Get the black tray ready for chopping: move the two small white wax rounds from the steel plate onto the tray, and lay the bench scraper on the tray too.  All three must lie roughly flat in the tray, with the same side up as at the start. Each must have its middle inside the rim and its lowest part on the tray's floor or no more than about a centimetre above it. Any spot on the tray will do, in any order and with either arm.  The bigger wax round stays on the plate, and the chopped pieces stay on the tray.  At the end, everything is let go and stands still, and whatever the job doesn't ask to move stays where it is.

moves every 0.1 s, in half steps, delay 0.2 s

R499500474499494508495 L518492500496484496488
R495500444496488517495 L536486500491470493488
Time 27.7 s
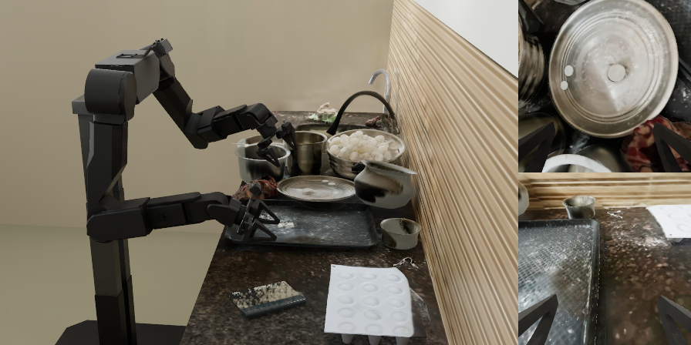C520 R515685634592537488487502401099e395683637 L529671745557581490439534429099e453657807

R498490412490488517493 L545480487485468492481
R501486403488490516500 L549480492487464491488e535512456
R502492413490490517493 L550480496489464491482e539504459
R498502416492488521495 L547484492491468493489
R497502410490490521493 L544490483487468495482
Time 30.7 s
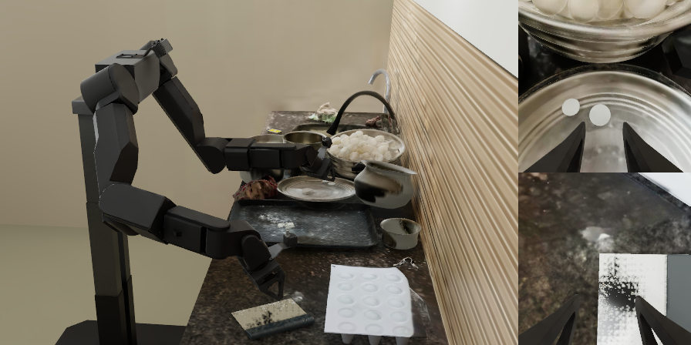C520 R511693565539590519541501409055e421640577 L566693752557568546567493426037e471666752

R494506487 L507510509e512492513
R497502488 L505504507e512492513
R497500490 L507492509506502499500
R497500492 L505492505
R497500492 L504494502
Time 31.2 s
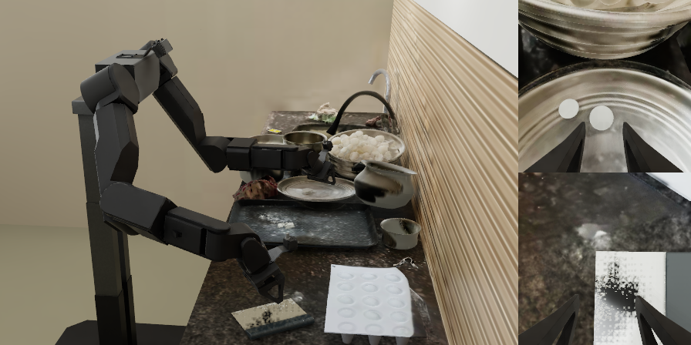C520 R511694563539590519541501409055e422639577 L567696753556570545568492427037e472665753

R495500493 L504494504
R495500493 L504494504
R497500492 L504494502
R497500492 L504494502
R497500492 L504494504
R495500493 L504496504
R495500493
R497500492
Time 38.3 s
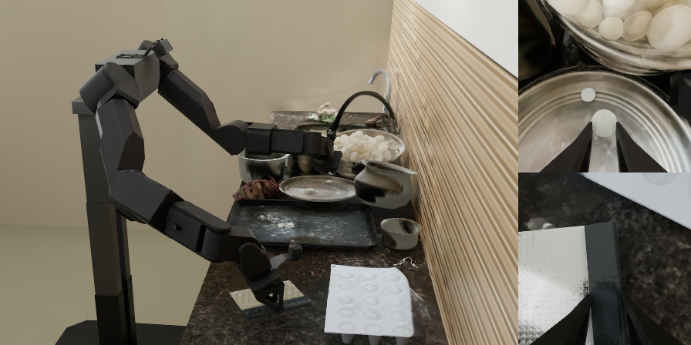C520 R512690546540591512529500404033e428630574 L567687751532574559590496456023e487649740

R494482487 L496506502
R494482487 L496506502
R496480484 L496506502
R496480486 L496506502
R496480484 L496506502
R496480484
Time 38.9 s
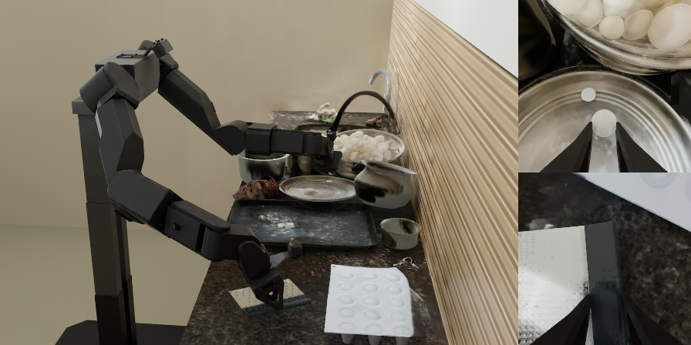C520 R512689546541591512529499404033e427630574 L567687751532574559590496456023e487649740

R494482485
R492484485
R494482485
R496480484
R496480484
R494482485
R492484485
R494482485
R496480486
R508478513 L490494483500510500490
R519474540498504496490 L478486466500520500490
R524476550 L481484472505520495490
R532478563499496494490 L484482470505520493490
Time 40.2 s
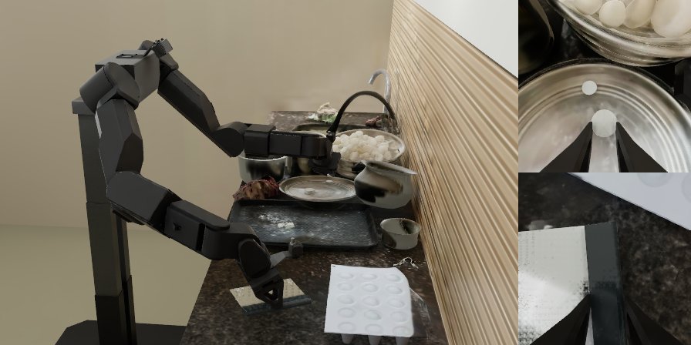C520 R511688546540591510525499403033e426632574 L565688749533576556588497453023e486651742

R537480572502500496490 L482476464502522496490
R534476562501498492490 L486478467502518496490e474528503
R530480565499498492490 L482488470504518496490e467532496
R526480563499502494490 L473500457494518501490
R528480563499498494490 L476496452498520498490
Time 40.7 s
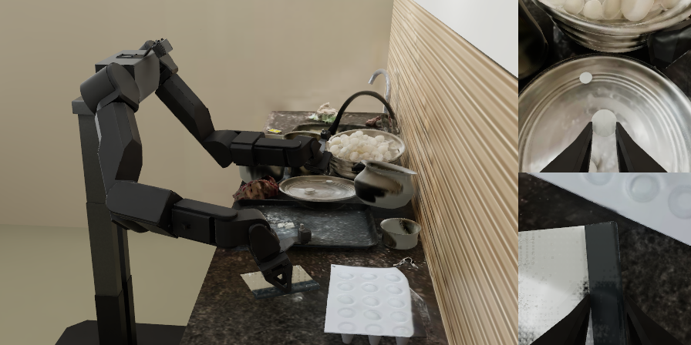C520 R517686559540591508523499403033e425639578 L560684743544573553578498438023e479658747

R532482569501498494490 L479492456500520496490
R530484567 L479490456500520496490
R528484567499500494490 L477496460500520496490e469526494
R527490571 L478498468502518498490e467524494
R525492574500500496490e512514515 L475498461498518498490
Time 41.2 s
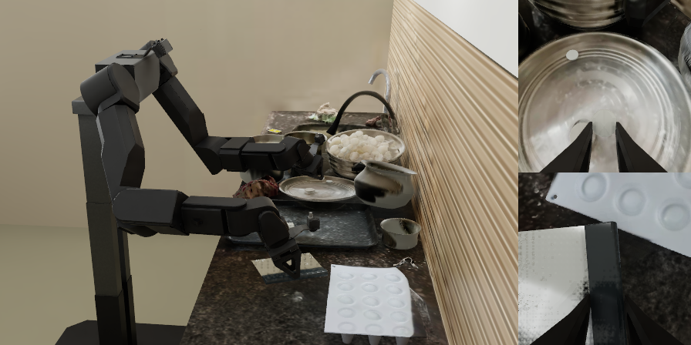C520 R523684572541591508520500402033e427645582 L555684733551574543568496427023e473664748

R527492571e513508511 L479496460498518498490
R525490574500496498490 L476494454498520498490
R529490575500500498490 L474496455500522498490
R531486575 L477496458500520498490
R535480576501498494490 L475496459500520498490
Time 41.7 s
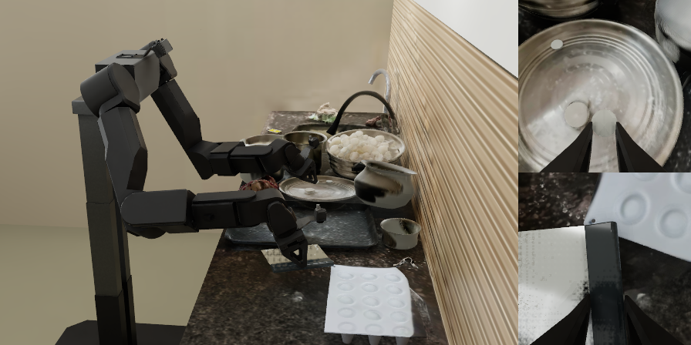C520 R529686588540591506516500401033e431650588 L549685724559573534553497415023e466669748

R535480570499500494490e528502517 L477496460500520498490
R533480571499500494490e528498513 L478498464498518498490e493504513
R531482571499498494490 L478500466500518498490e496504515
R533482577501498494490 L478494466504520496490
R531484575 L476498465500520498490
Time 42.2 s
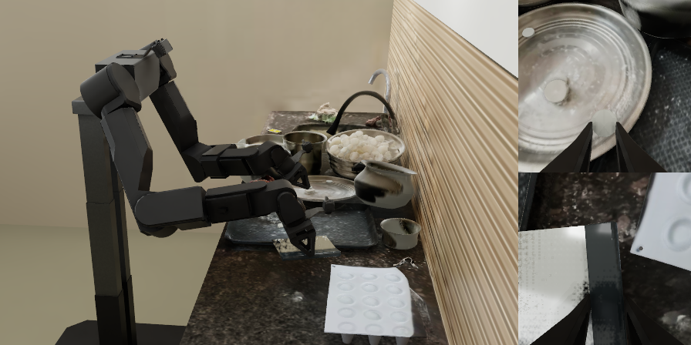C520 R535687603539592505513499401033e438653593 L543685714563574523539496408023e463672749

R531482575502500496490 L475500461500520500490
R533482571e537498526 L478496464502520498490
R533482573501500494490e537494522 L478496466500518498490
R531484571 L478502468500518498490
R529488571502500496490 L480506470500520498490e498500516
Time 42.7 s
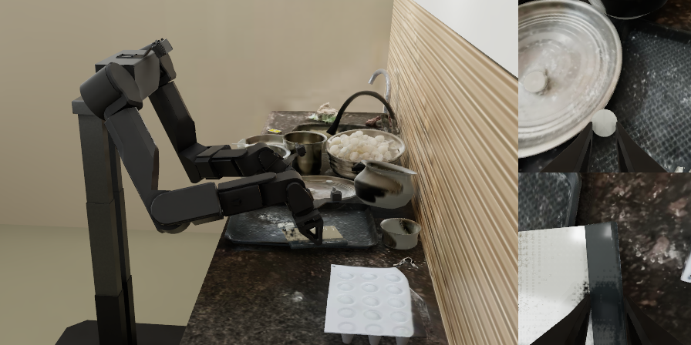C520 R542687619540592504510500400033e446655602 L537685706567573513522497402023e460673751

R529490571 L483508474500518500490e502500518
R531492571502502498490 L488512481504520498490
R530496563 L490518481500522498490
R525500559e536488528 L486522488502518498490
R525510559502502500490e534488530 L489528491502518498490
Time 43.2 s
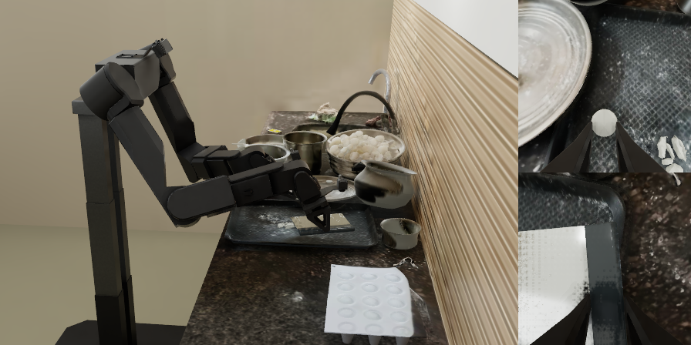C520 R549685637542591503508500400033e455656612 L532688697569573499502497400023e459674755

R526518553 L490534481500524500490
R517516540 L493524493502514500490
R510526533 L496522498502510500490
R512536519 L499524492502514498490
R508544515 L498530498502508500490
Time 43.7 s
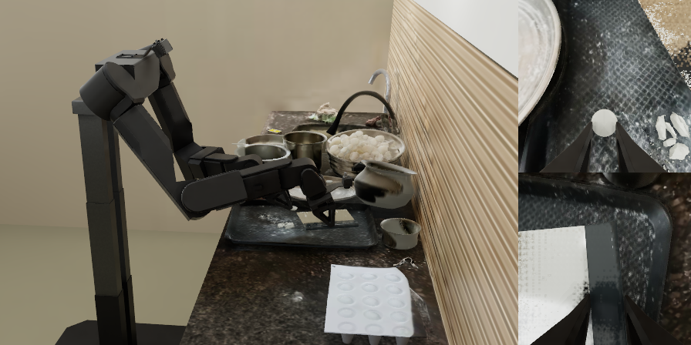C520 R555689651542591504507501400033e462655620 L529695694568572488485497401023e456675760

R504542520 L498530504
R503532510 L500526502
R498528500 L500522502
R498516498500502502518 L502514500502500502516
R496508500500502500518 L502512500500500502516
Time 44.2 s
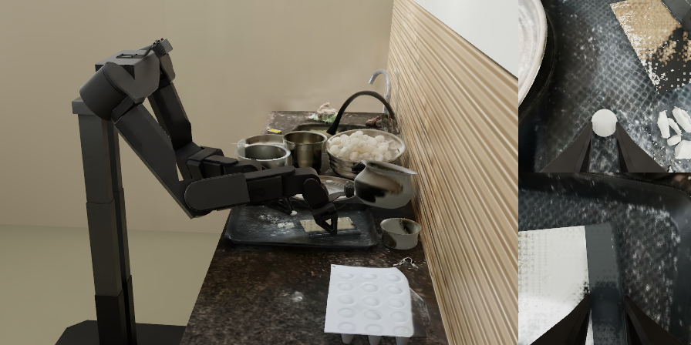C520 R557697654543590503506501400033e463656624 L529698693568571484480497402023e454676761

R496504502500500500517 L502508500500500502513
R496502502 L502506502
L504506504
R496504500 L504506504
R496504502 L504506504
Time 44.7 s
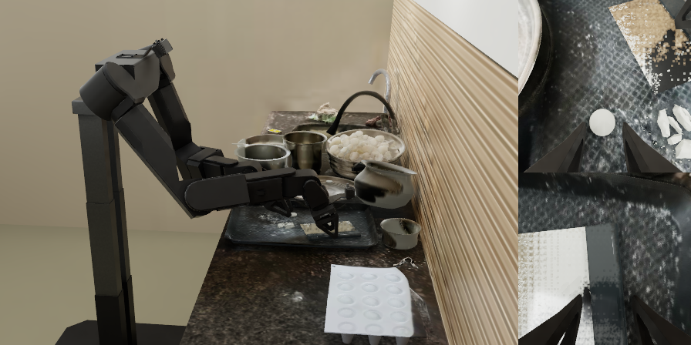C520 R557698654542590503506500400049e463656624 L529699692568571483479497402036e454676761

R496474500 L506484503
R498446498 L510462503
R491418489 L515438506
R481402478501498492500 L519418510499500492500
R465404462499500492500 L518412516499500492500
R458410453499502492500e474484431 L512414517497502492500
R474442471501500492500e482486450 L511440509497502492500
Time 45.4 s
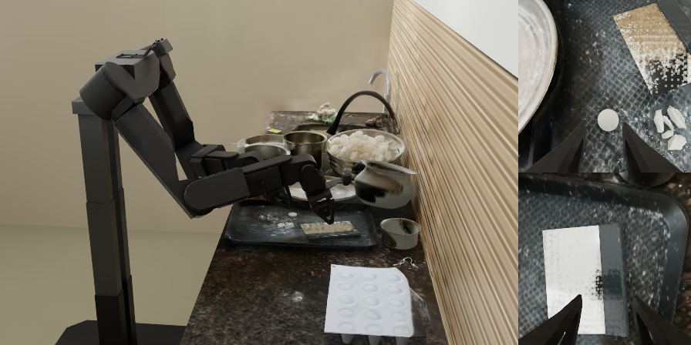C520 R554688656540592504508501400049e463655623 L529693694565574485480498402036e457674762

R486476486 L510464503499500492500
R494496497 L508484499
R494496499 L506488497
R496496498 L505488495
R496496500 L505488495
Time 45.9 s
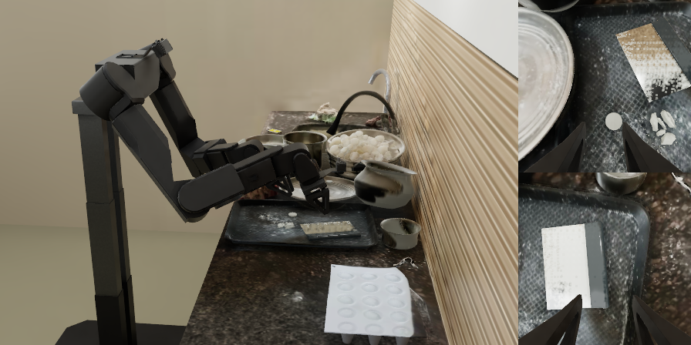C520 R549677649542591503506500400049e460653614 L529684697567573485480498402036e460672765

R494498501 L505488495
R494498499 L505488495
R494498499 L505488495
R496496498 L506492497
R496496498 L502496500
R494496499
R494498499
R496496498 L500496498
R496496498
R494498499
R494498499
R494498499 L515498524500484498500
R496498498 L532498551500470496500
R496498498 L537506560500464498500
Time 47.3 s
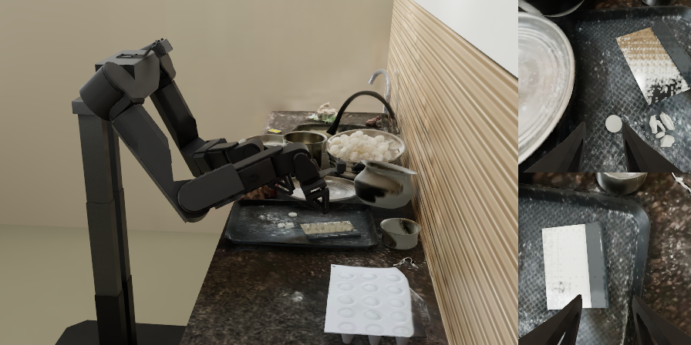C520 R549677649542591503506500400049e460653614 L531682698568572486482499402036e461672765

R496496500 L544508565502460498500
R496498498 L542510562500462500500
R496496500 L542510562500460500500
L542510566500460500500
L540512564500462500500
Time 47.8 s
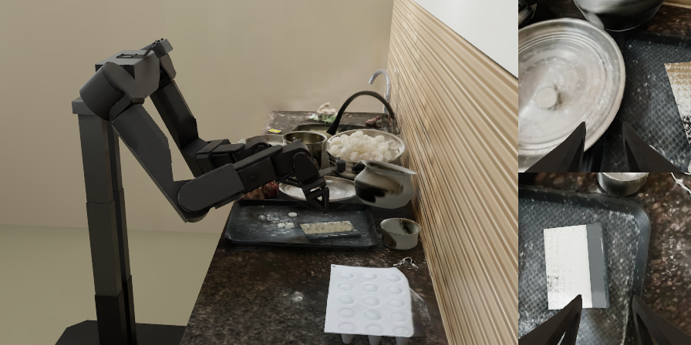C520 R549677649543590503506500400049e460653614 L538682711573569506509499400036e461672763

L540510566502460500500
L540514566502460500500
L540516562500460500500
L536518564500460502500
R498504498 L536518566500460502500
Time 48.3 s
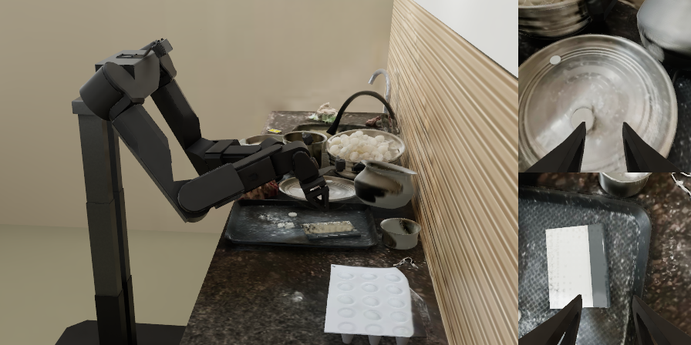C520 R549676650543590503507501400049e460653614 L548682728568566532545497411036e466670758

R498504496 L538516566502462500500
R498504496 L536520564500460502500
R498504496 L532524563500460504500e527478455
R500504496 L531526561498462504500e527474453
R500504496 L525532555495462505500
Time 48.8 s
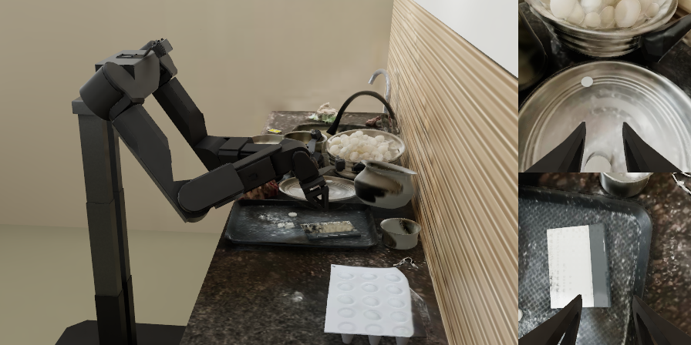C520 R549676650543590504507501400049e460653614 L558682745556562555572495431036e473665752

R500502496 L520538552498472504500
R500502496 L517544540497480506500
R500502496 L503544522497488508500
R500502496 L499542510497494508500
R500502496 L501538506
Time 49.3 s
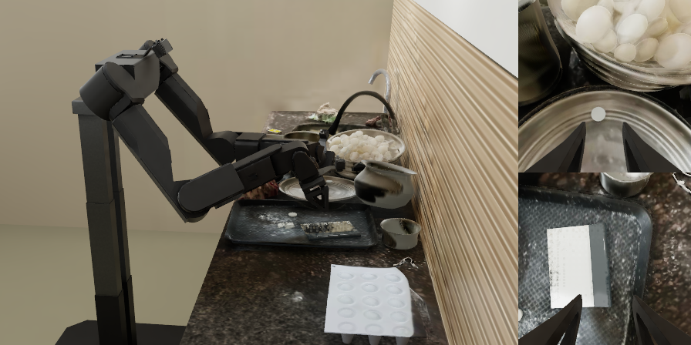C520 R549676650543590504507501400049e460653614 L565686758543561567587494450036e479658745

R500502496 L497538506496498504500
R500502496 L496534504
R500502496 L496526500
L498524498496500504500
L500522498
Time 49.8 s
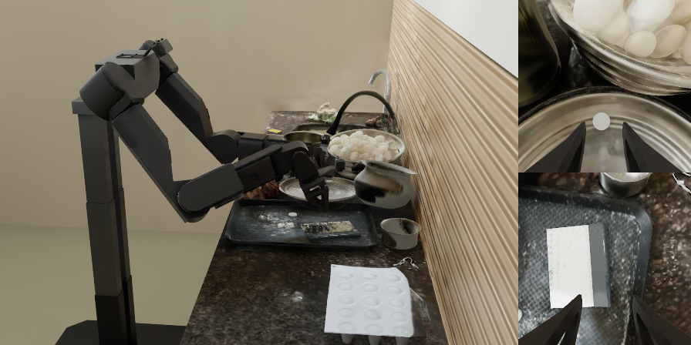C520 R549676650543590504507501400049e460653614 L566692761541561568587494452036e480658744

L498526500
L496528500
L496524498496498504500
L496518496
L495512495
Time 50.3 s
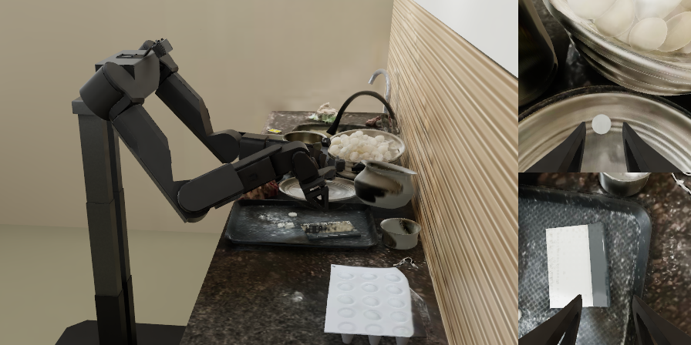C520 R549676649543590504507501400049e460653614 L567695762541561568587494452036e480657744

L497510492
L495512493
L495512493
L495512495
L495512493
L495512493
L495512493
L495512495
L495512493
L495510495
L495510495
L495510495
L495510495
L498518498498500504500
L500526502501500506500
L498530504499500506500
L498528504497500506500
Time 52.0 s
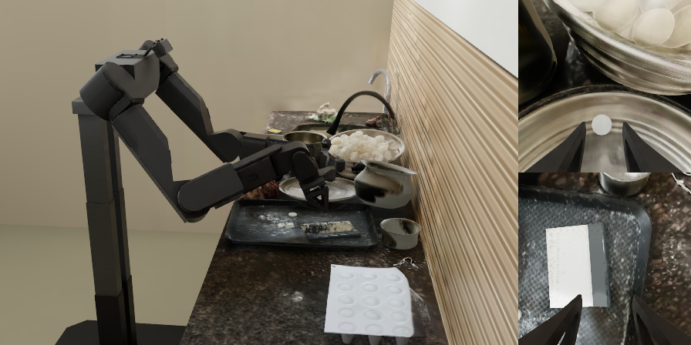C520 R549676649543590504507501400049e460653614 L567696763541561568588495452036e481657743

L497524506
L497520508
L495520505
L493522505
L491522505498498504472
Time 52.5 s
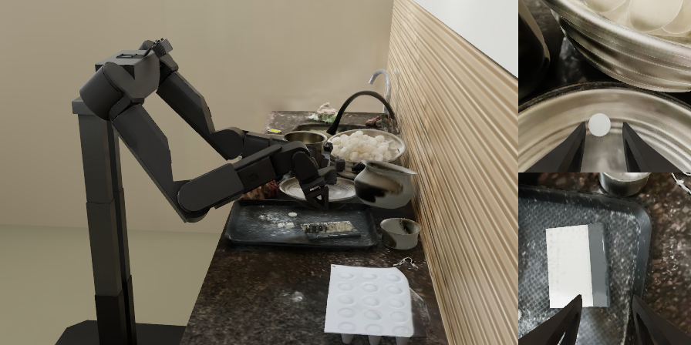C520 R549676649543590504507501400049e460653614 L568699763541562567587496451037e482655743

L491520505498498504472
L490520503496500504484
L490520501496500504490
L490518503498500504490
L490520503498500504490
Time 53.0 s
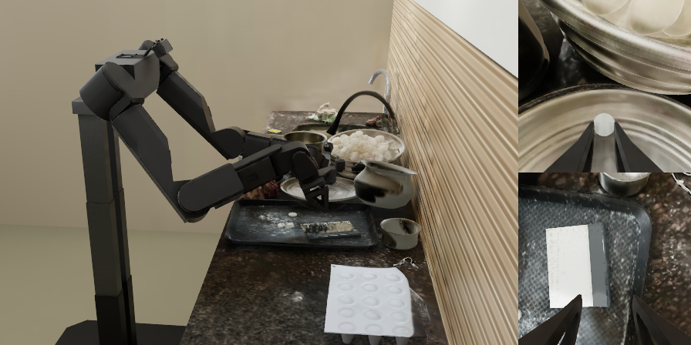C520 R549676649543590504507501400049e460653614 L569699763541561568587496451019e482655743

L489496507
L488472514
L488446499e495508527
L490428487e503500522
L505444487505502493490
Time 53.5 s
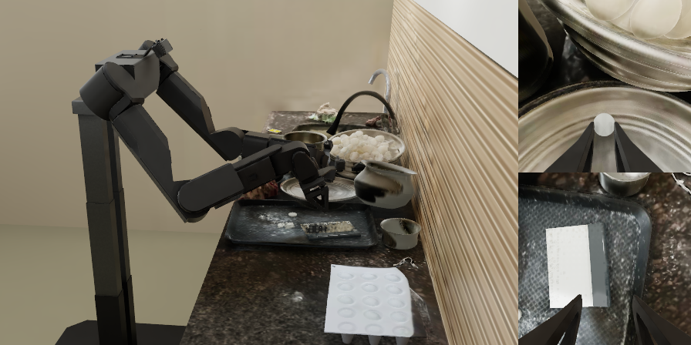C520 R549676649543590504507501400049e460653614 L567697762539565565587497451019e482655744

L504480496
L494508503
L495508505
L495508505
L495508505
L495510505
L495508505
L495508505
L495508505
L495508505
L495508505
L495508505
L478500481500512502490
L463492456500522504490
L467484458506524497490
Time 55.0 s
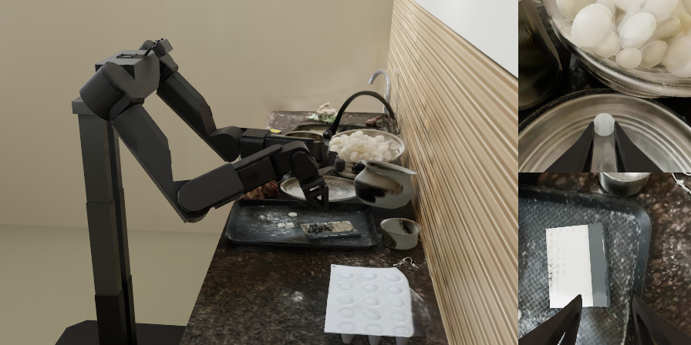C520 R549676649543590504507501400049e460653614 L567687760540563567588496452019e483655746

L472478455504526496490
L472472447502528496490e459536513
L472478455502524496490e458536501
L459502446492520501490
L458498438496524500490
